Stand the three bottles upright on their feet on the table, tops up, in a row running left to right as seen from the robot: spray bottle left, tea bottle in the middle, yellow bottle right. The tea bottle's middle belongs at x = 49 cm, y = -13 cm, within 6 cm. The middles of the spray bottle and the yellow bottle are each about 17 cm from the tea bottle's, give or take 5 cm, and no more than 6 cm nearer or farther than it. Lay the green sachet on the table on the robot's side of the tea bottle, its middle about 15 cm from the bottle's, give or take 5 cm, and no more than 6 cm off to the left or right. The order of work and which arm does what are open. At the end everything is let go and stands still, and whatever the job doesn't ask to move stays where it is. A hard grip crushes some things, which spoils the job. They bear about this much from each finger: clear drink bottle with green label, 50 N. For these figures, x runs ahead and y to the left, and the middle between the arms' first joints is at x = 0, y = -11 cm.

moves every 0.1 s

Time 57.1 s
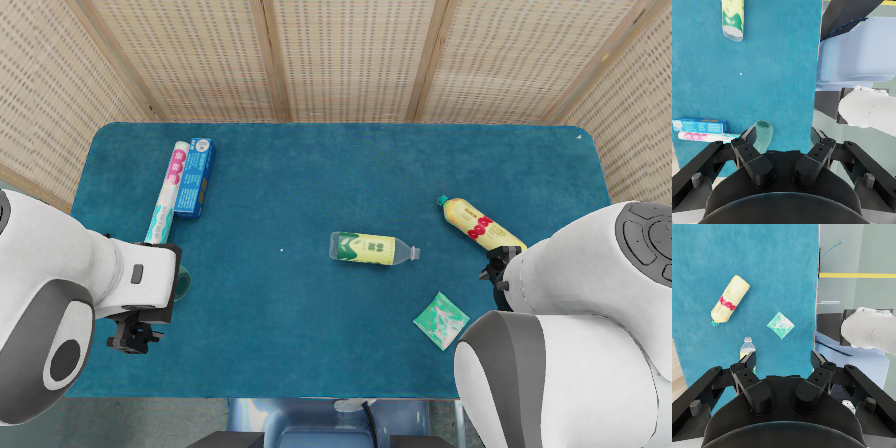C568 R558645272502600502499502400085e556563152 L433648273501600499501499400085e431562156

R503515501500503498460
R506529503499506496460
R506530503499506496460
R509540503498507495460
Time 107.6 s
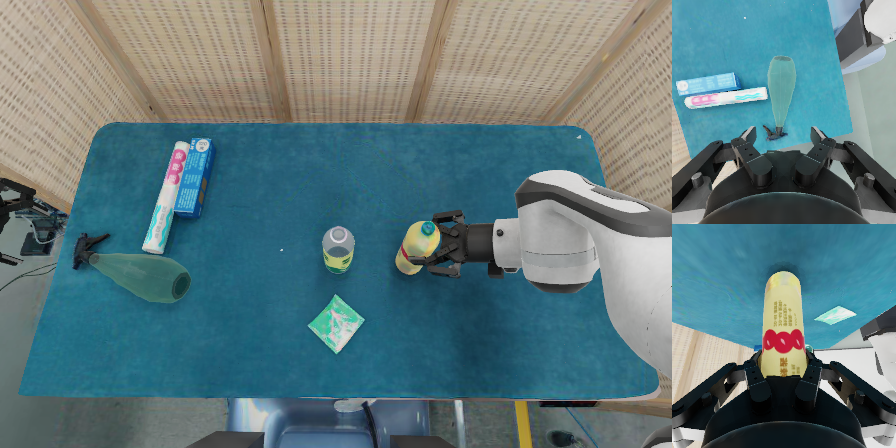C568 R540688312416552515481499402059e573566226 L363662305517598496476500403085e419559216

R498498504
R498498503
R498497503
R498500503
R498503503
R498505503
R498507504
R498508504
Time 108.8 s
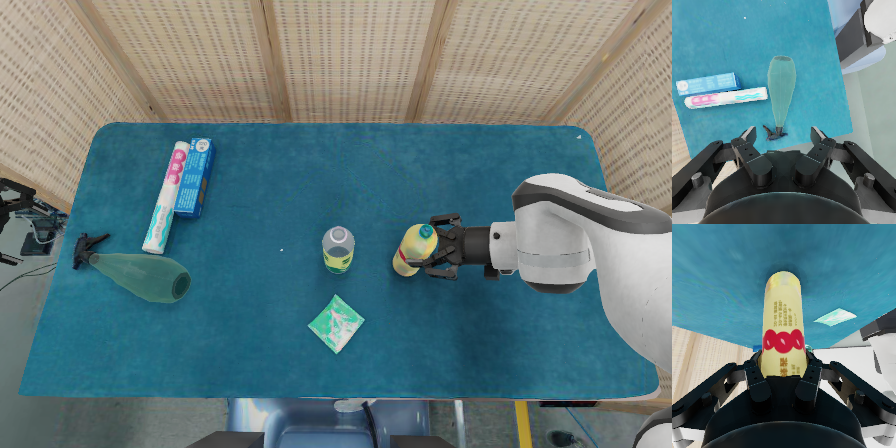C568 R539691312415550515482498402059e574567228 L363662305517598496476500403085e419559216

R501511505
R500500500500500500490
hold
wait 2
R500500500500500500526 L498515503498501495500
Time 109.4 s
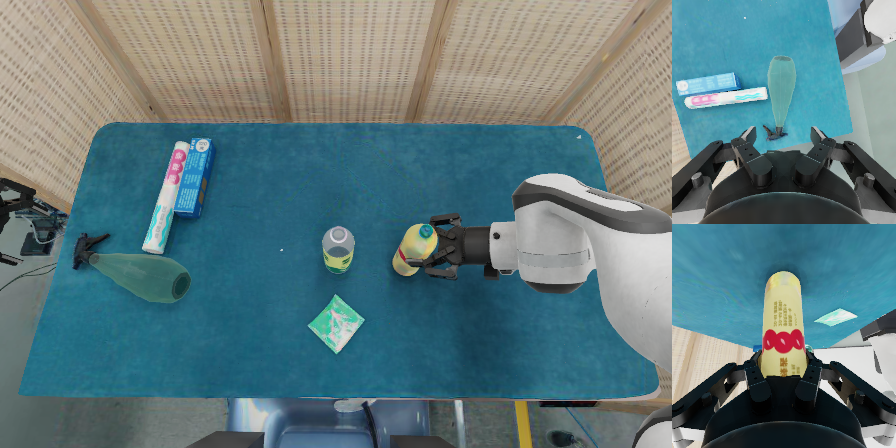C568 R539691312415550515482498402059e575567229 L363662305517598496476500403085e418560216

R500500500500500500526 L496529505497501489500
R500500500500500500526 L495532506497502488500
R500500500500500500521 L490542509495502485500
R500501499500500500509 L486545513494503483500
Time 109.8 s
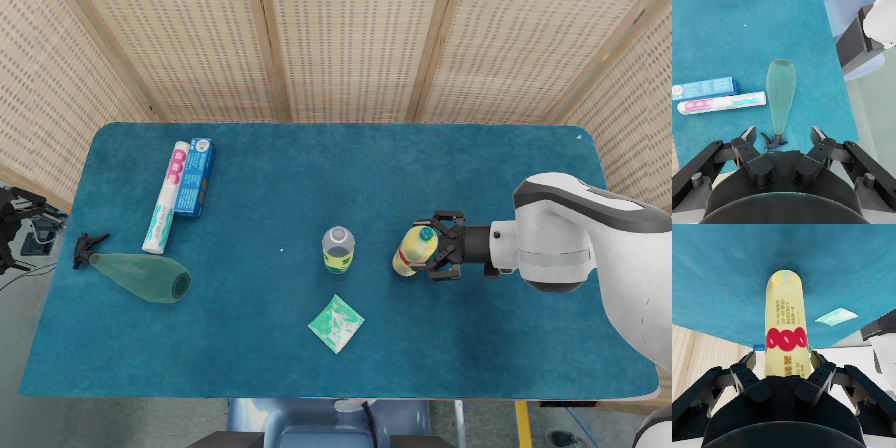C568 R539691312415550515482499402085e575567229 L363670304527596494476501403085e416563223

R500502498 L485548517494503481500
R500502498 L487537517496503486500
R507498497 L489539518496503486500
R514494496 L493540518496504484500
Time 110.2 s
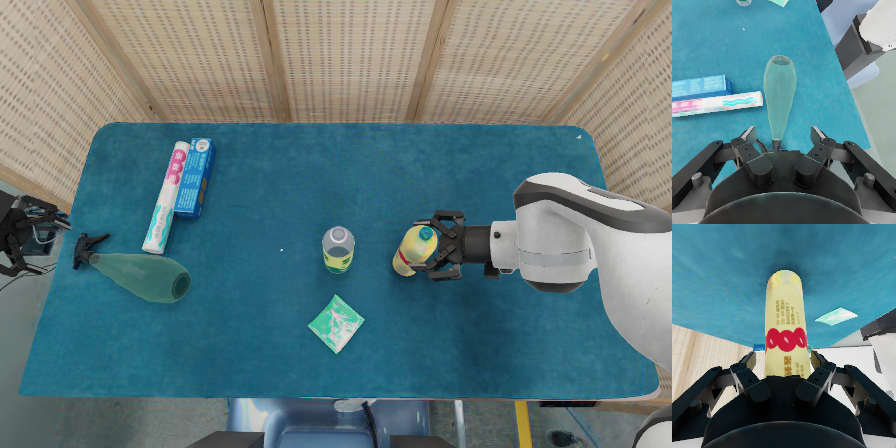C568 R539690312415550515482499402085e575567228 L361682306539591488475498403085e411571235

R521490494 L494543519497504481500
R519491494 L493536517498503485500
R526485491 L496540514499503487500
R530481489500498497500 L501539511499502489500
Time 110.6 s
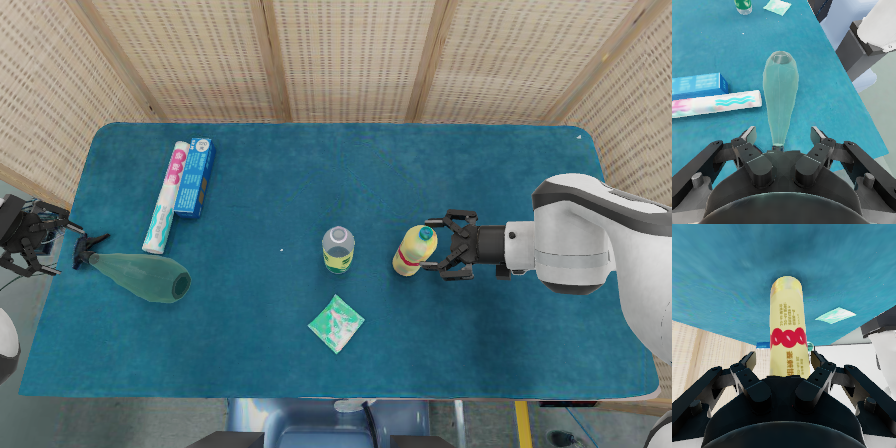C568 R545688312414548517480499402085e576567227 L360694307549586484473497404085e405581244

R532478488500498497500 L507536510500502489500
R528481489500498497500 L507529510500502490500
R524483489499498497500 L504518509501502492500
R519487489498498497500 L500509509502502493500
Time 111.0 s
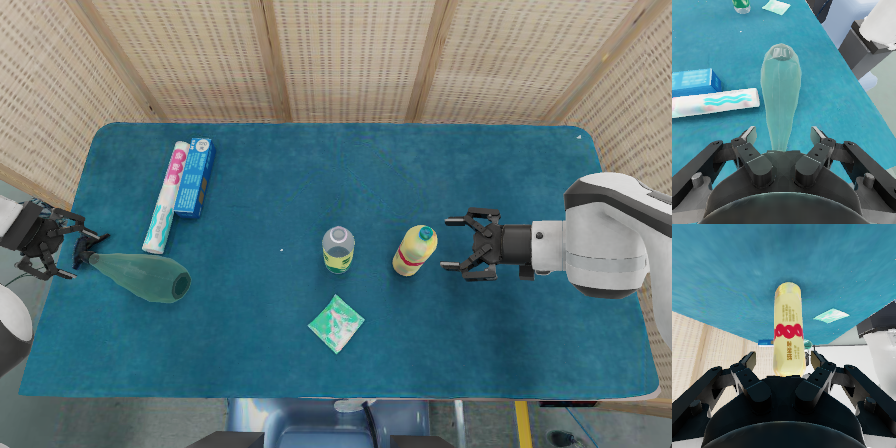C568 R554683311414548518480501402085e577565224 L362702307553583482472496404085e402586248

R515489490498498497500 L499503509502501494500
R513491490497499497500 L499500509502501495500
R511492491497499497500 L499501509502501495500
R510492491497499497500 L500502508502501495500
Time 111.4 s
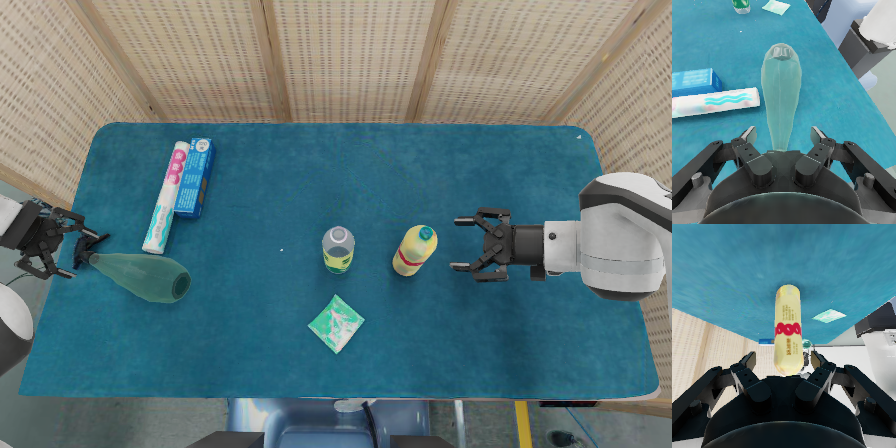C568 R558680310414548518480502402085e577565222 L362702308553583482472497404085e402586248

R510492491497499497500 L500502508502501495500
R510492491497498497500 L500503507502500495500
R510493491497498497500 L500503507502500495500
R508494492497499497500 L500503507502500495500
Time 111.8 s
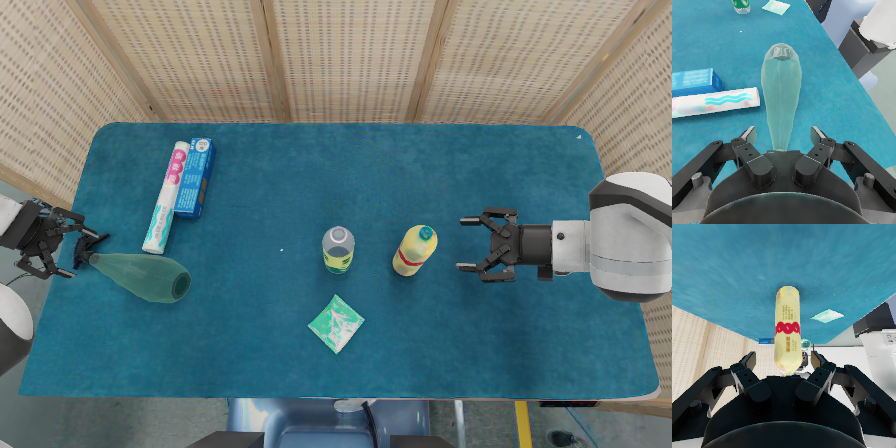C568 R560679310414548518481502402085e577564221 L361702308553583482472497404085e402586248

R505496493497499497500 L500503507502501495500
R503497493496499497500 L501503507502501495500
R502498492496499497500 L500503507502501495500
R501498493496499497500 L500503506501501496500
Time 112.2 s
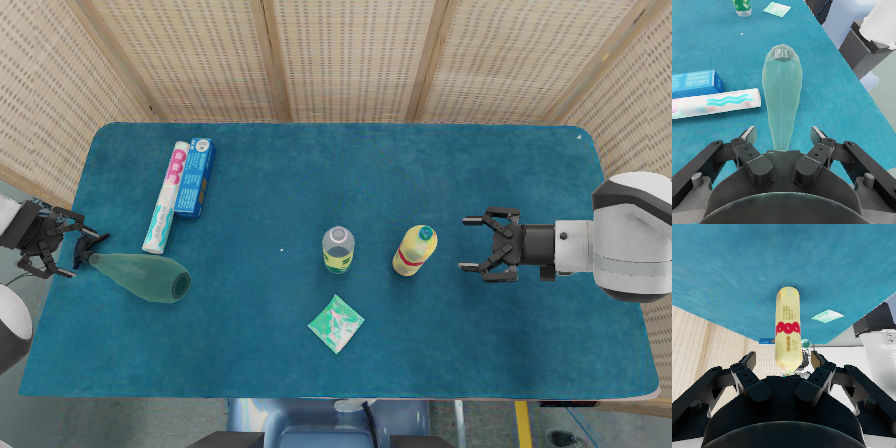C568 R561679310414548518480502402085e577564221 L362702308554582482472498404085e401587248

R501498493497499497500 L499503506501501496500
R501498493497498497500 L499503506501501497500
R501498493497498497500 L499503505501501497500
R501498493497498497500 L500503505501500497500
R501498493497499498500 L500503505501500497500
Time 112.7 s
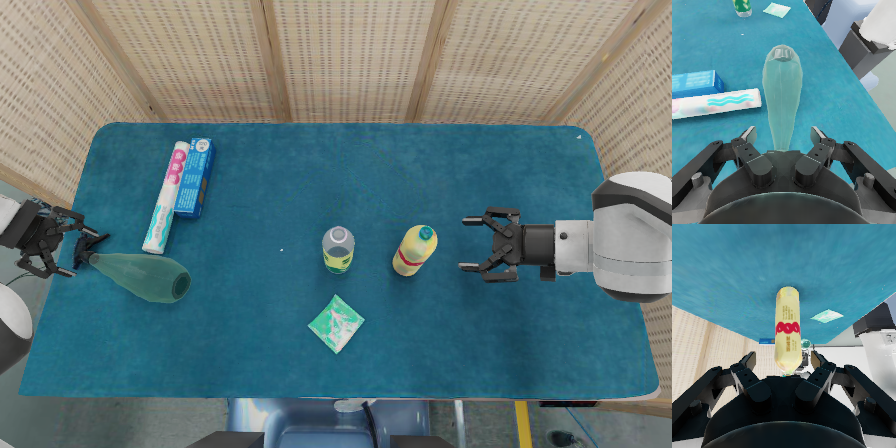C568 R561679309414548518481502402085e577564221 L362702308554582482472498404085e401587248

R501498493497499498500 L500503505501500497500
R501497494497499498500 L500503505501500497500
R501498494498499498500 L500503505501500497500
R501498495498499498500 L499503504501501497500
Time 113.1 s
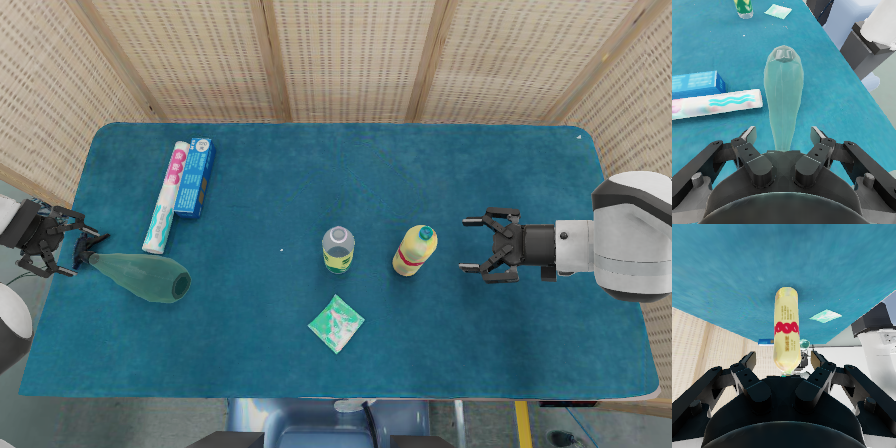C568 R561678309414548517481501402085e577564221 L362702309555582483472499404085e401587249

R501498495498499498500 L499503503
R501498495498499498500 L499502502
R501499495
R501499495
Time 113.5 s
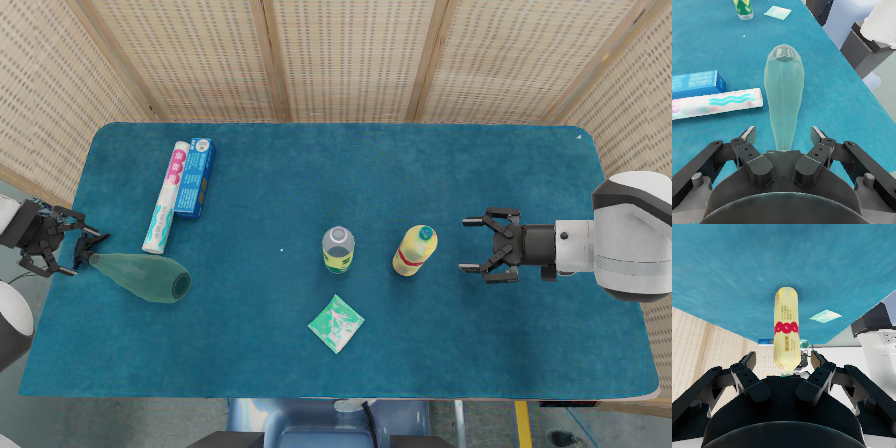C568 R561678309414549517482501402085e577564221 L362703309556581483472499404085e400589249

R501499495
R501499495
R501499495
R501498496
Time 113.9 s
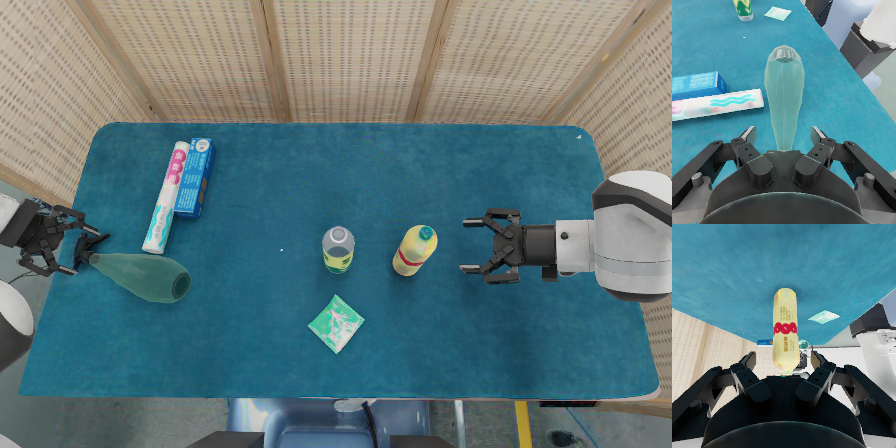C568 R561678308414549516482501402085e577564221 L362702310556581483471500404085e400589249

R500498497
R500499498
hold
R499501498
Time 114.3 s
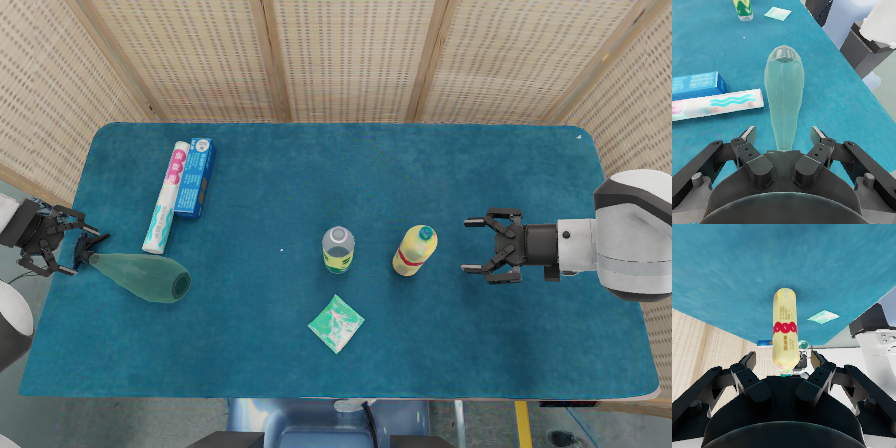C568 R562678308415550516482500402085e576564220 L362702310556581483471500404085e400589249

R499501498
R499501498
R499501498 L505508498
R499501498 L510515496
R498501499 L515522494
R498501499 L518527493
L514522493
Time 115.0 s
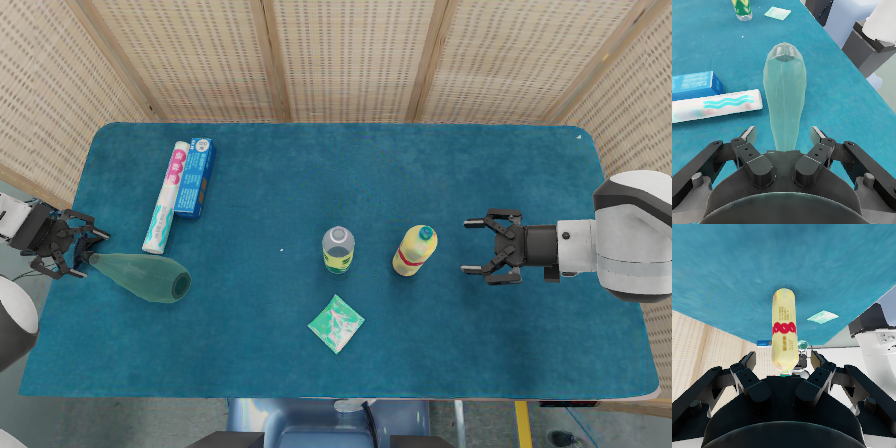C568 R561678308415550515482500402085e576564220 L365707309558580482471500404085e400590250

L513520493
L512517494
L512516494501499503500
L510512495501499503500
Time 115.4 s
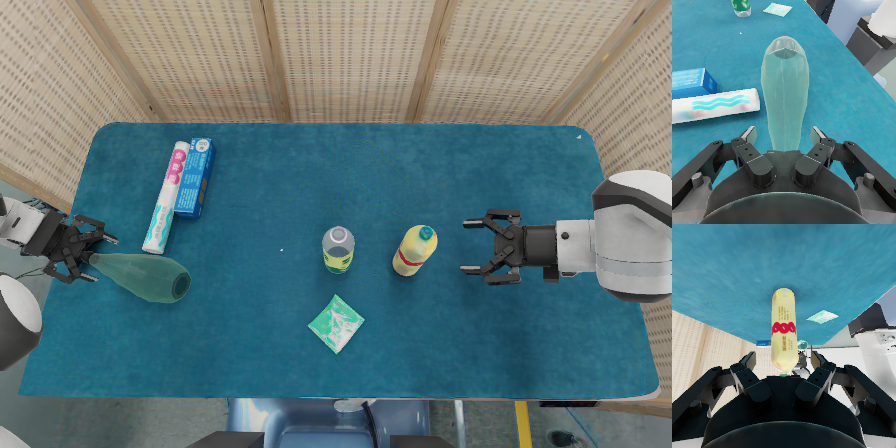C568 R561678308415550515482500402085e576564220 L368712308558579482471500404085e400591251

L509511495501500503500
L508510495501500503500
L508510495501500503500
L509511495501500503500
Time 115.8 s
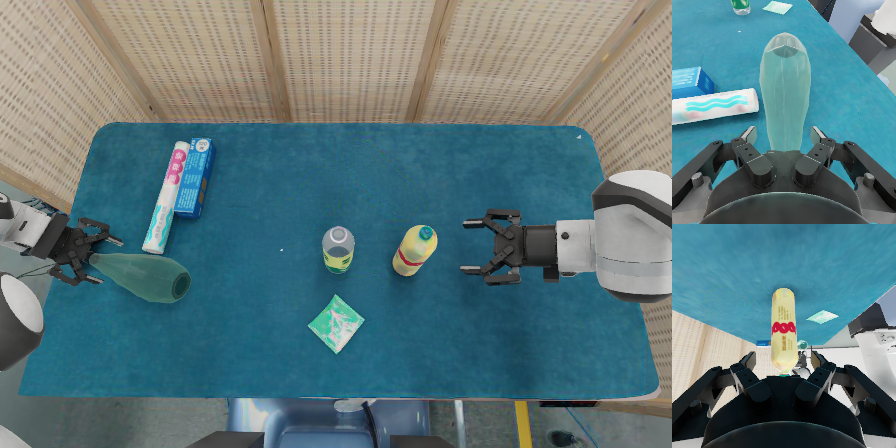C568 R561678308415550515482500402085e576563220 L370714307559579483472500404085e400591251

L509512495500500503500
L509512495500500503500
L507510496500500503500
L505507496501500503500
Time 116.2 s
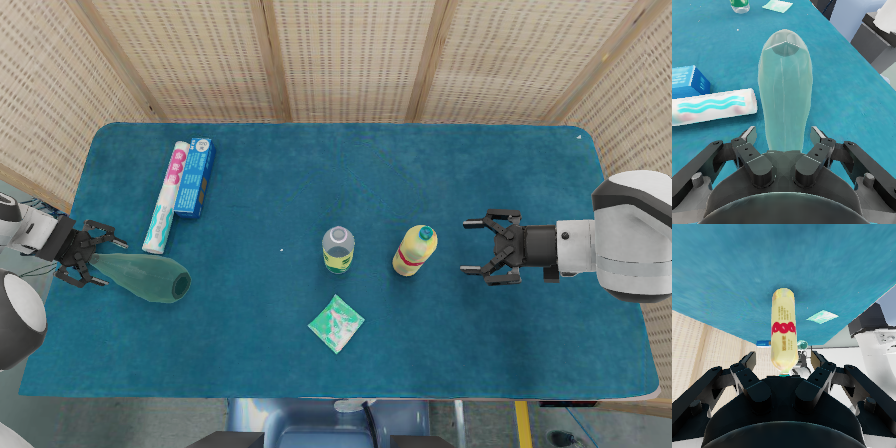C568 R561678308415550515482500402085e576563220 L371716307559579482471500404085e400591252

L503505497501500503500
L503503497501500504500
L503503497501500504500
L503503496501500503500
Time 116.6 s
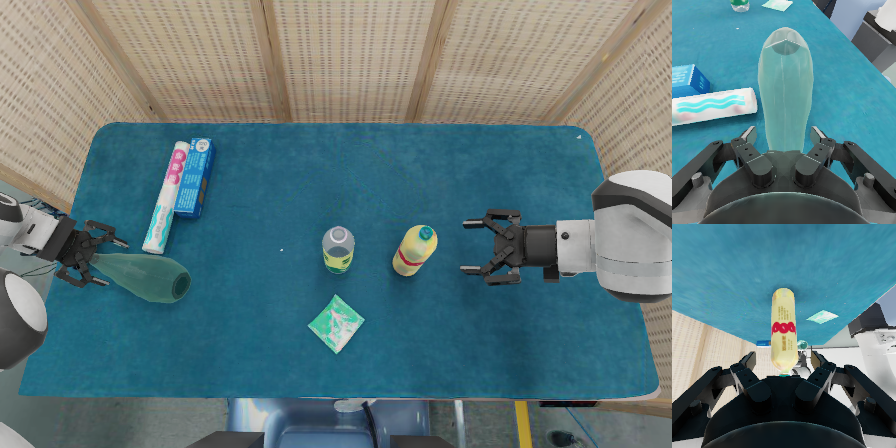C568 R561678308415550515482500402085e576563220 L371717307559579483471500404085e401592252

L503502496500500503500
L503502496500500503500
L503502496500500503500
L503502496500500503500
L503502496500500503500
L503502496
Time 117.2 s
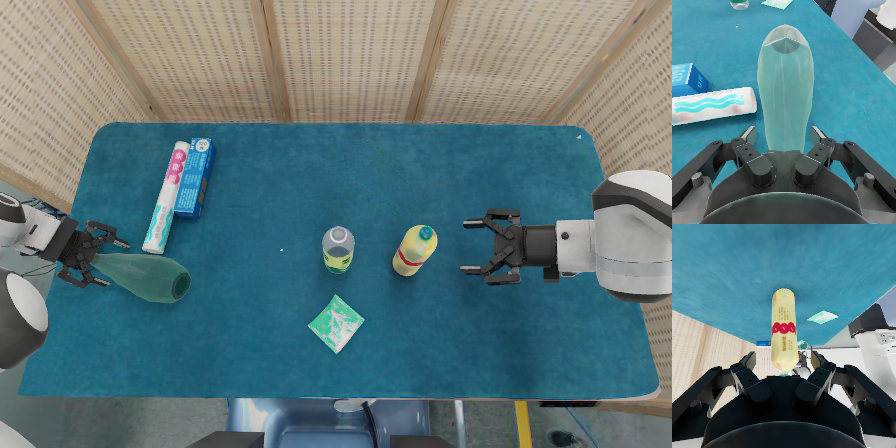C568 R561678308415550515482500402085e576563220 L372718307558580483471500404085e401591252

L503499496
L501497497
L500495498
L498495498
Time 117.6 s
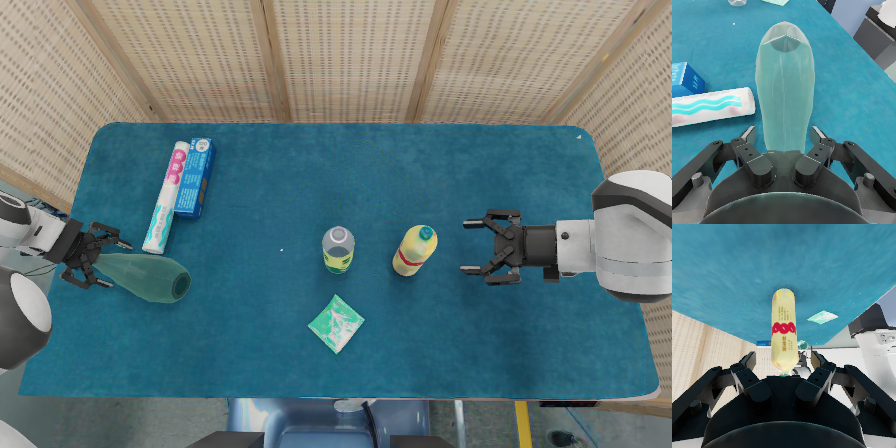C568 R561678308415550515482500402085e576563220 L372719306557580482471500404085e402591252

L498495498
L498496498
L499496499
L499496499
L499496499
L499496499
L499496499
L499497499
L499498500
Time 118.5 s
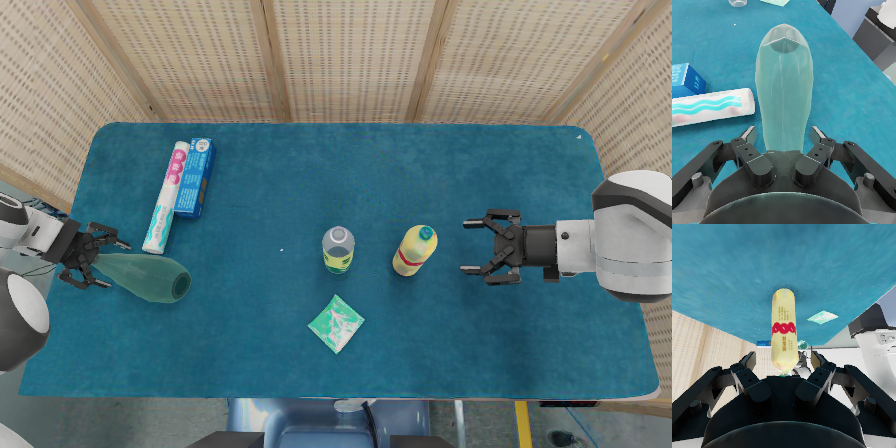C568 R561678308415550515482500402085e576563220 L372718306557581483471500404085e402590251

hold
hold
hold
hold
L500501500500500500460
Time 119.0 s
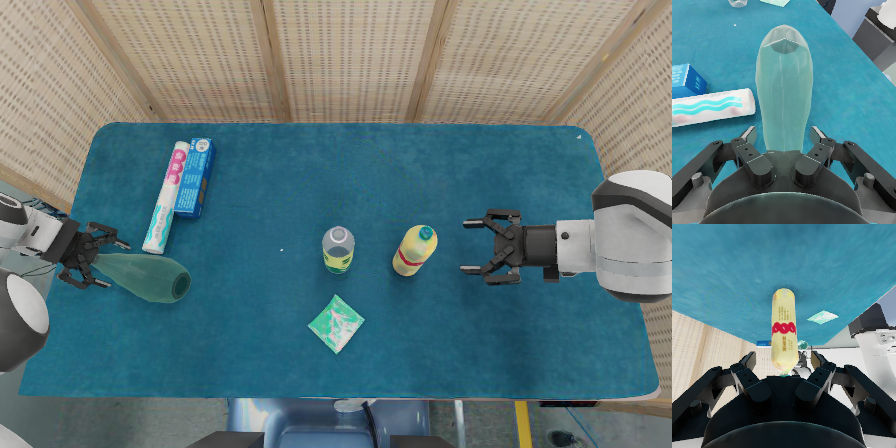C568 R561678308415550515482500402085e576563220 L372717306557581483471500404084e402590251

L500501500500500500460
L500500500500500500460
L500500500500500500460
L500501499500500500460
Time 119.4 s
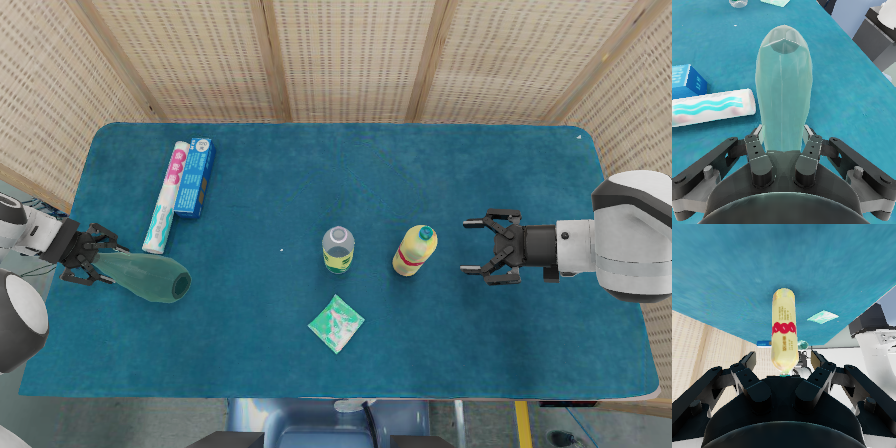C568 R561678308415550515482500402085e576563220 L372717306556581483472500404059e402590251

L500502499500500500460
L500501500500500500460
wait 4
L503487500501501504490
L505473500502501507490
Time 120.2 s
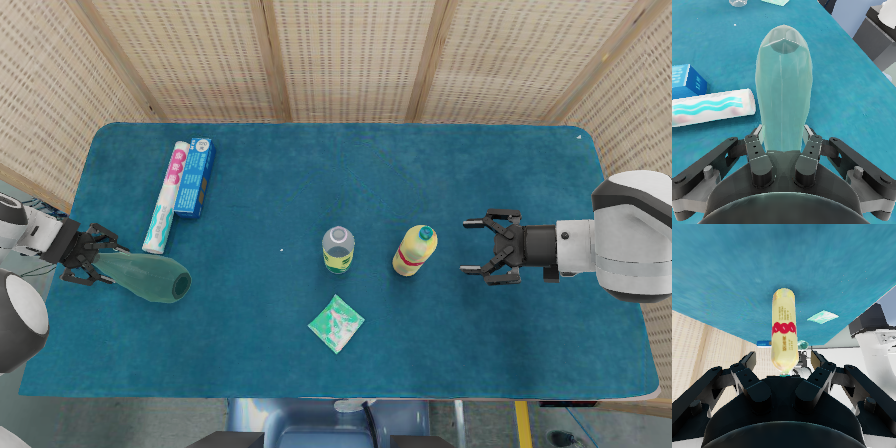C568 R561678308415550515482500402085e576563220 L372717306555582484471500404059e404588250

L515457501504504514490
L526444500505505519490
L537442497506506523490
L544444495507507524490
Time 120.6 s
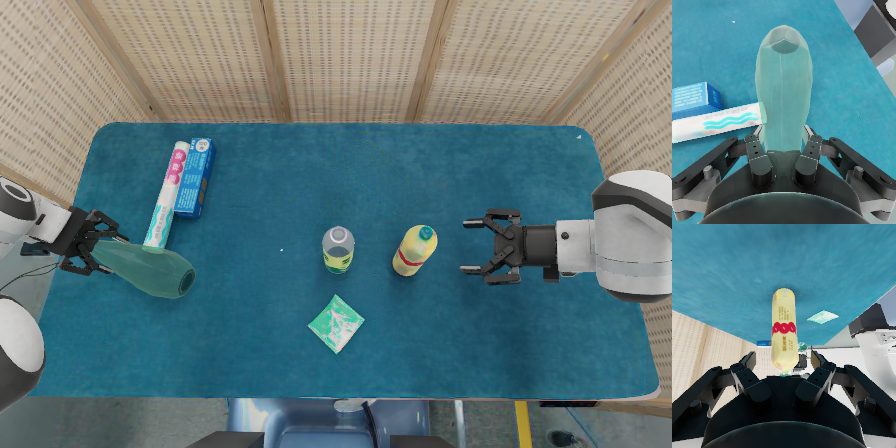C568 R561678308415550515482500402085e576563220 L376706309541590487467501405059e412577244

L548451492508507524490
L547457491508508524490
L545462492509507523490
L543464494510507523490
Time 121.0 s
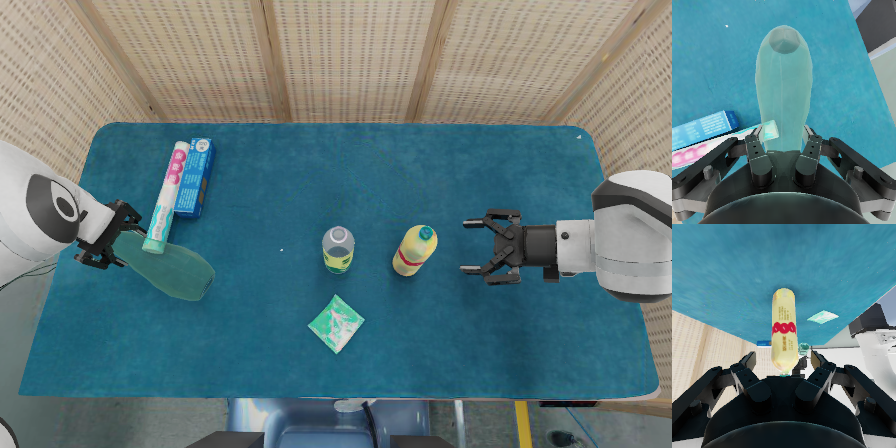C568 R561678308415550515482500402085e576563220 L393692310513599494458500409059e424562225

L541465496511507522490
L541466498512507522490
L541467500512507521490
L540468501513507521490
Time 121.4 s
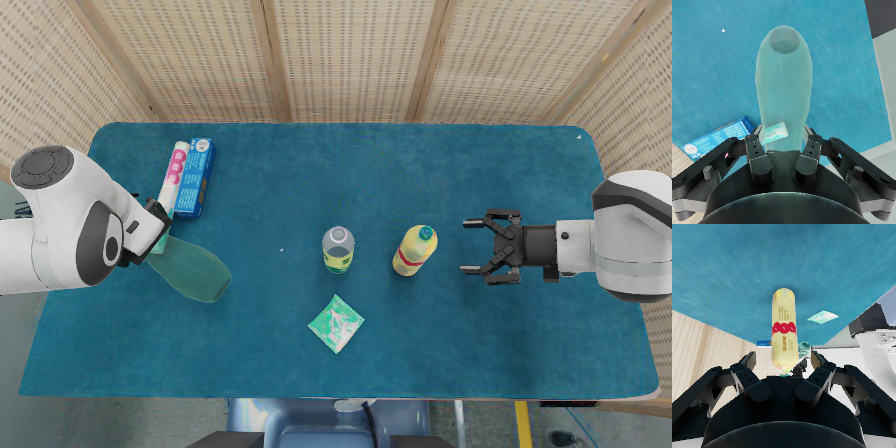C568 R561678308415550515482500402085e576563220 L404684310493600503452499412059e427557211

L528475501510505515490
L527477503510504515490
L526477504511505517490
L517482505509503514490
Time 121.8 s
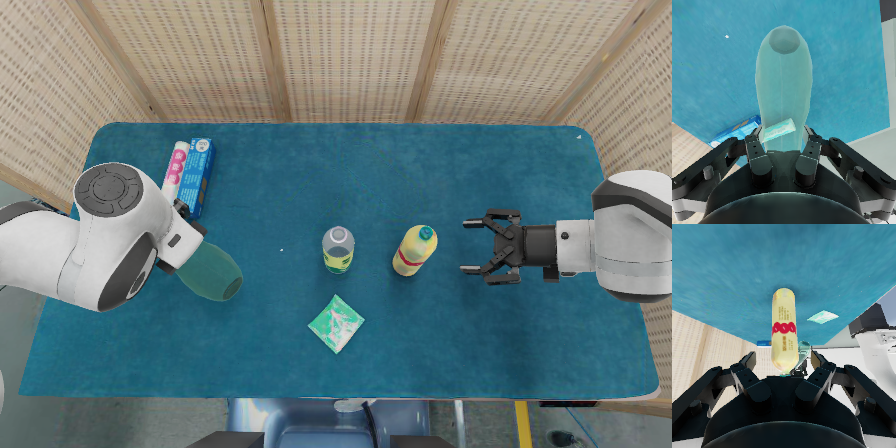C568 R561678308415550515482500402085e576563220 L417678310475596516445499416059e428555202

L524482506511504515490
L526480507513505518490
L531480508515505520490
L537480507516506521490
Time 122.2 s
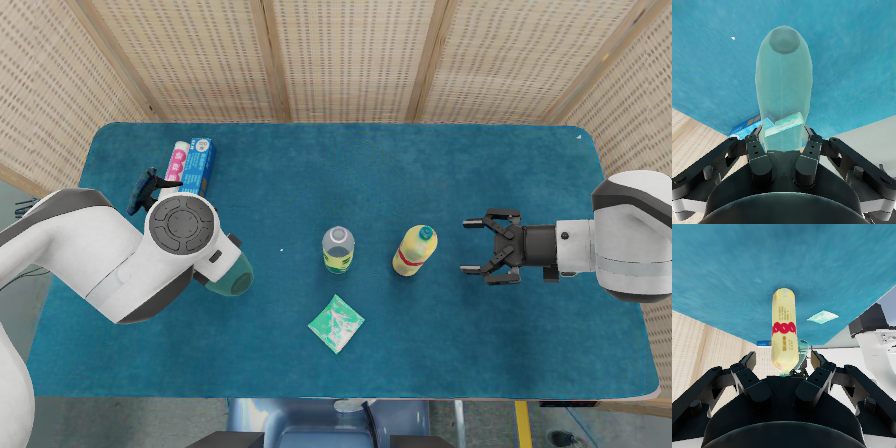C568 R561678308415550515482500402085e576563220 L427675311462588529440500420059e431555199

L536481507517505521490
L533482508517505522490
L529484509517504521490
L527487511517504519490
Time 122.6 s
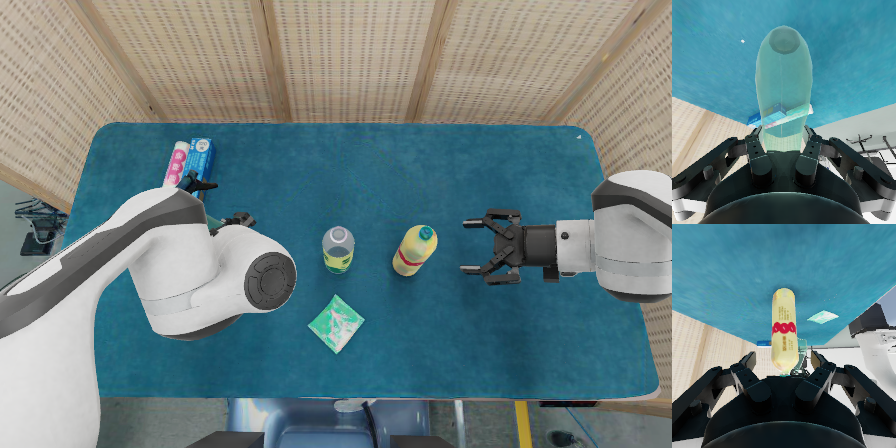C568 R561678308415550515482500402085e576563220 L439672311451576543434500425059e434555198

L524491513516504518490
L522496515516503516490
L514498516512502512490
L513500517511501510490
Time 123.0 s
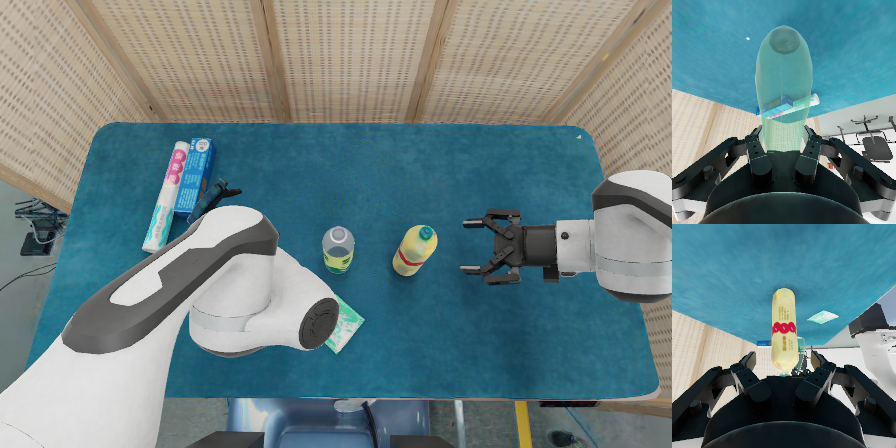C568 R561678308415550515482500402085e576563220 L447673310443561555430499429059e438555200

L512499519511501509490
L511497520511501509490
L513496521511501508490
L513495521510501507490
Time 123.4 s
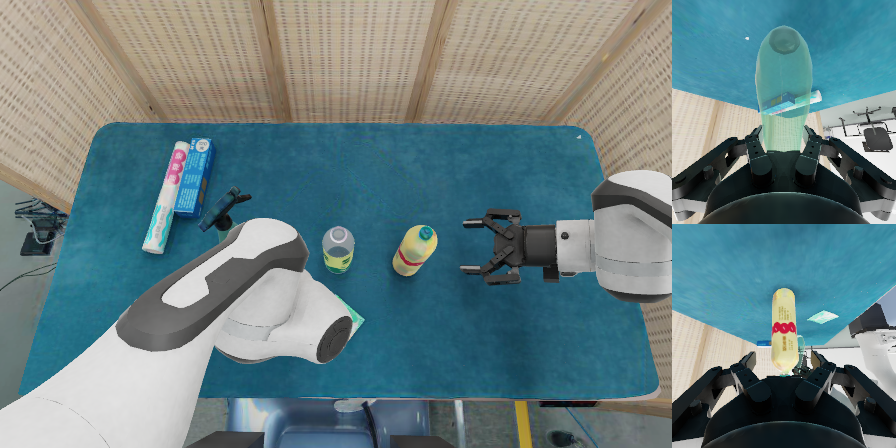C568 R561678308415550515482500402085e576563220 L450674310440554559429498430059e440556204

L513495522510501507490
L511494522509501505490
L510495522509501505490
L510496521509501505490
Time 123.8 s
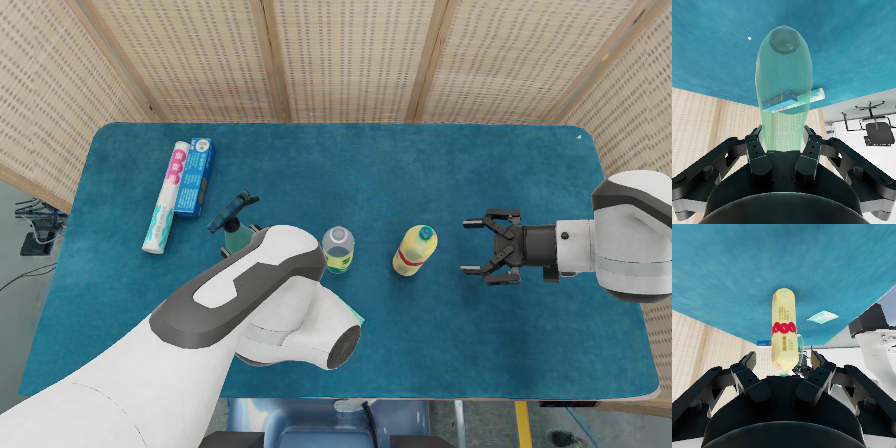C568 R561678308415550515482500402085e576563220 L451675310440550562427498431059e441557207

L510497521510500505490
L509496520509500504490
L509495520507500503490
L507493520507500502490
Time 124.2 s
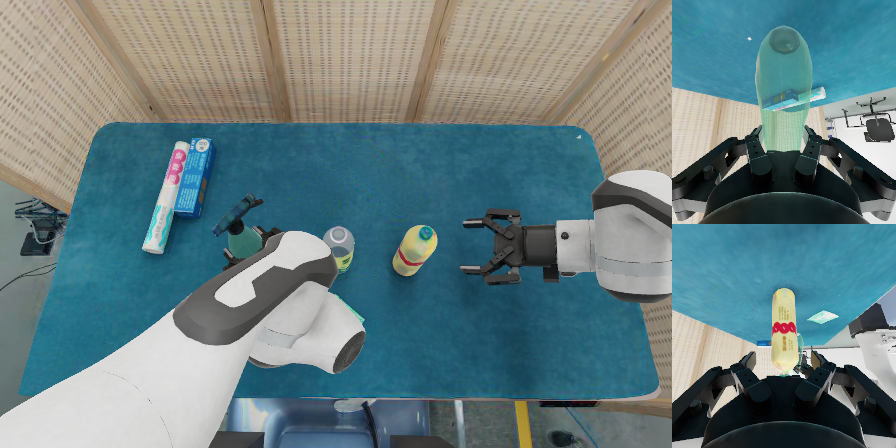C568 R561678308415550515482500402085e576563220 L453677310439547564427497432059e443557209

L506491521507500502490
L505490520507500502490
L505491520506500502490
L506491520506500502490
L506491520506500502490
L506491520506500502490
L505491520506500502490
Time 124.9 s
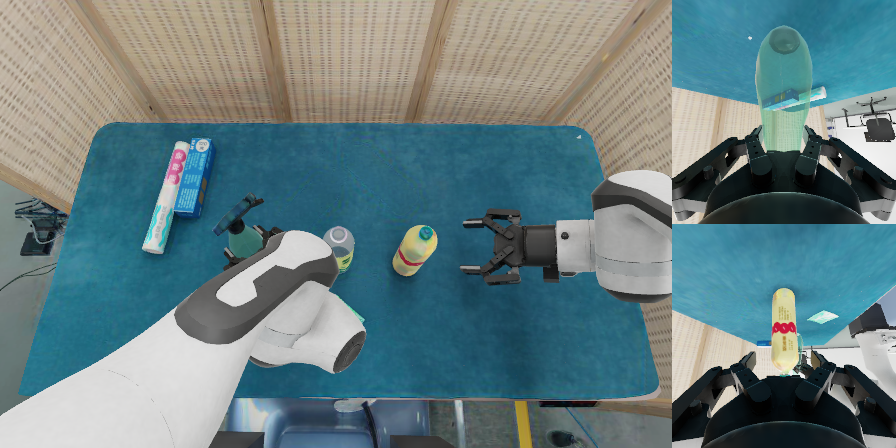C568 R561678308415550515482500402085e576563220 L453677311438546564427497432059e443558210

L505491519506500502490
L505494517505499501490
L504495514505499500490
L504496512504499500490
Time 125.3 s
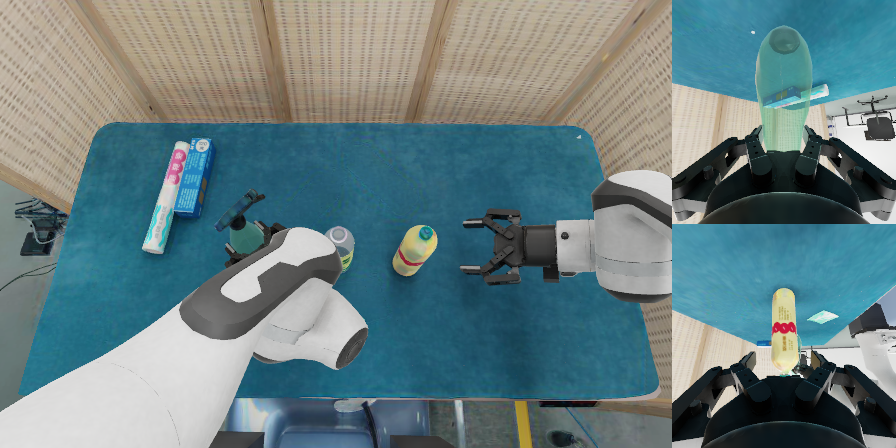C568 R561678308415550515482500402085e576563220 L453676312438545565427498432059e443558211

L503495512504500501490
L503495512504500501490
L503495512504500501490
L503495511504500501490
L503495511504500501490
L503495511504500501490
L502495511504500501490
L502495511504499501490
L502497510503499500490
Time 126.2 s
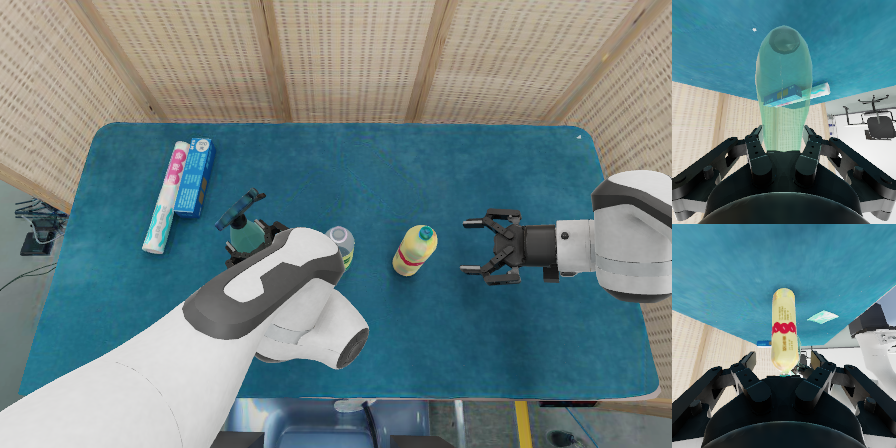C568 R561678308415550515482500402085e576563220 L453675313438544565427499432059e443558211

L502497509
L502497508
L501497508
L501497508
L501500508
L501504508
L501505508
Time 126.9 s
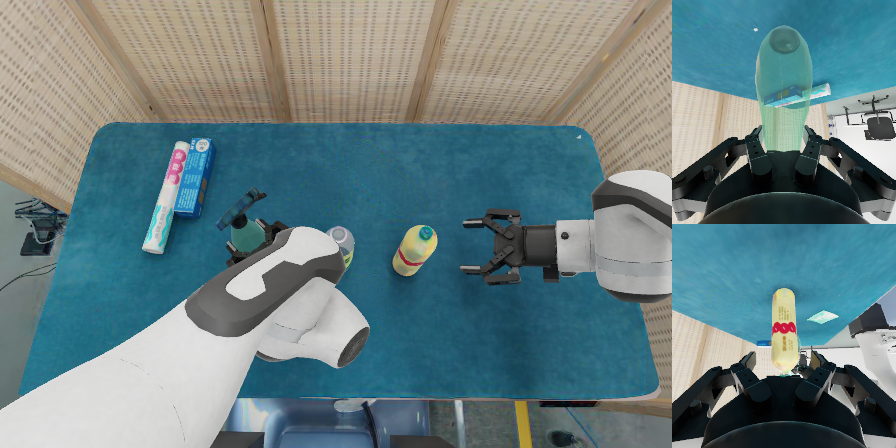C568 R561678308415550515482500402085e576563220 L454676313438544565427499432059e444558212

L501506508
L501507508
L501506508
L501506508
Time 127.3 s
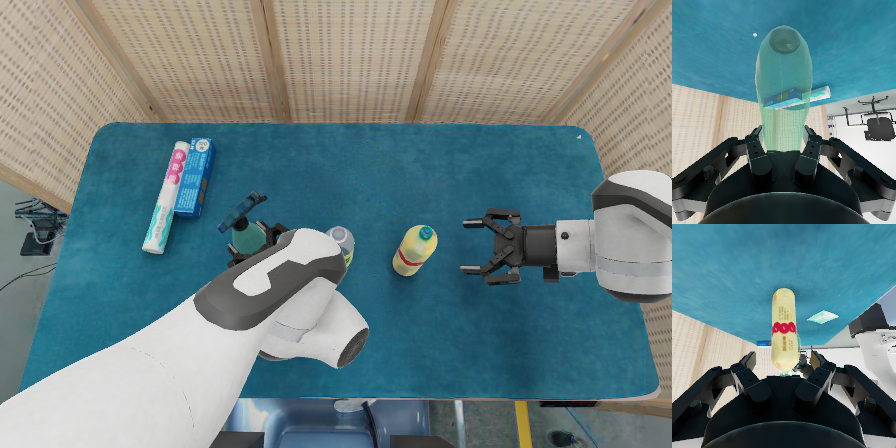C568 R561678308415550515482500402085e576563220 L454679313438544565427499432059e444559214

L501506509
L501505509
L501507508
L502510507
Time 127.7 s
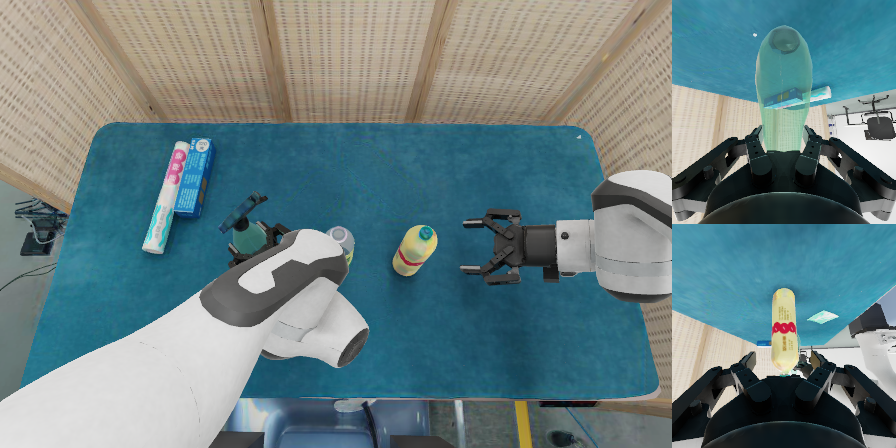C568 R561678308415550515482500402085e576563220 L454679314438543566427499432059e445559215

L500500500500500500490
hold
hold
hold
L500500500500500500526
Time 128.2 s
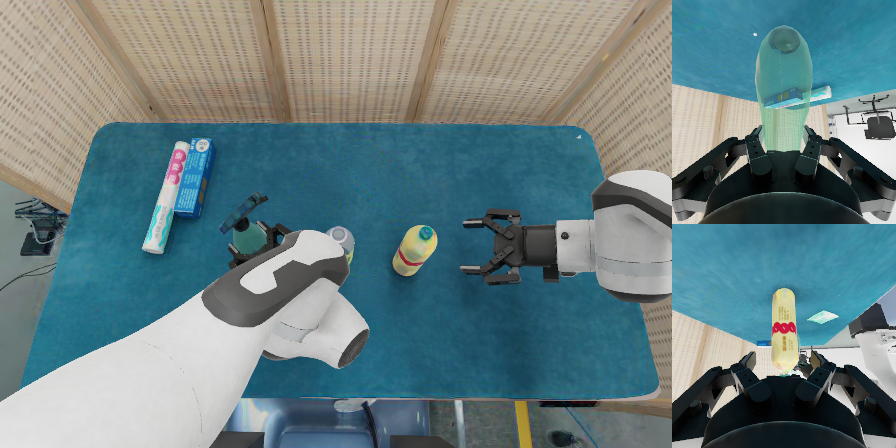C568 R561678308415550515482500402085e576563220 L454679314438542566427499432059e445559215

L500500500500500500526
L500500500500500500526
L499500500500500500519
L499500500500500500506
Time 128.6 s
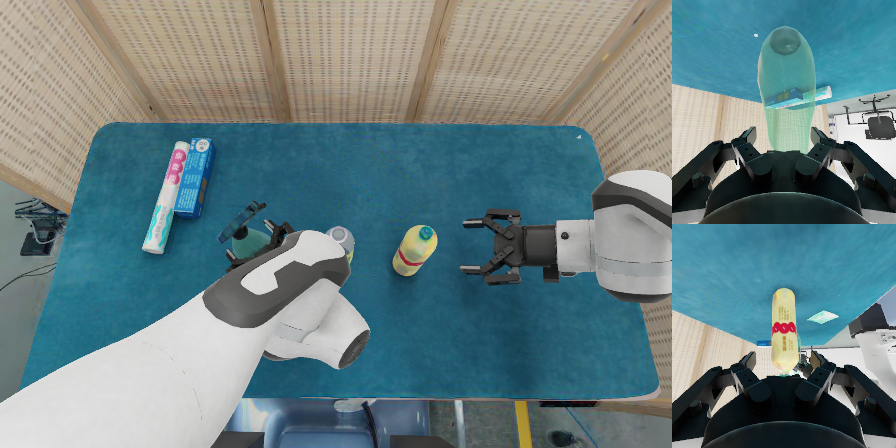C568 R561678308415550515482500402085e576563220 L454679313438542566427499432085e445559215

hold
L498500500
L498500500
L498500500
L498500500
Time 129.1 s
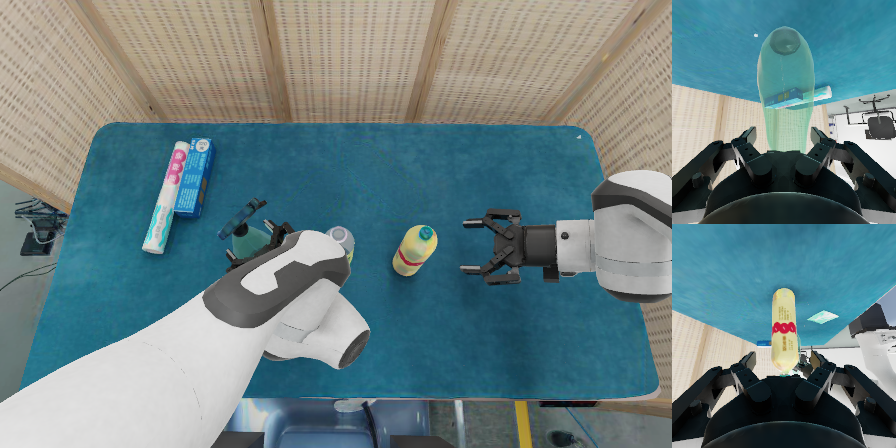C568 R561678308415550515482500402085e576563220 L454679313438542566427499432085e445559215

hold
hold
L508494491
L517488482
